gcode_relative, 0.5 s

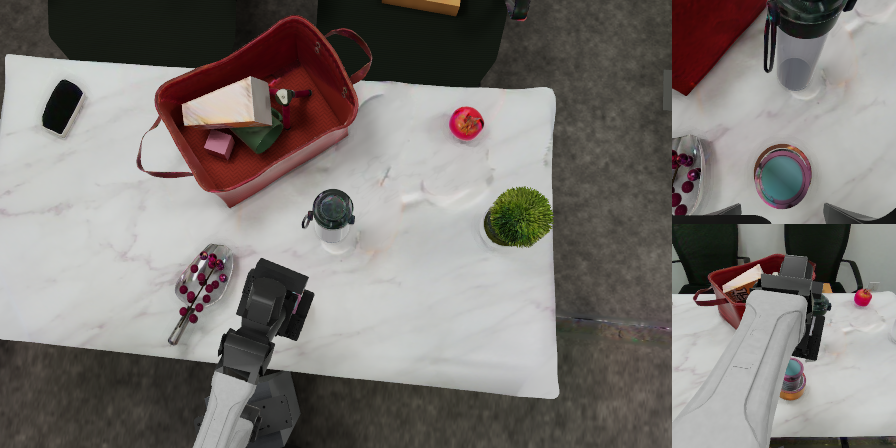R 204 -138 171, 43 -32 -84, -60 -80 0, 74. Camera 109 -229 1534, 16 -4 -99, -25 -97 0

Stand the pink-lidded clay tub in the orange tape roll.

G91 G1 X-9.1 Y6.2 Z9.0 A-0.4 B-0.8 C0.3 S74.0
